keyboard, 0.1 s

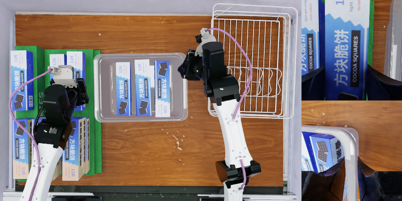R 119 861 106, -39 81 44, 91 42 2, 17. L -268 857 37, -1 72 69, 100 1 1, 54. Camera 971, 0 100 -2, 100 0 0

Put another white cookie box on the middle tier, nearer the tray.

R> x17 L> f8 w1 x41
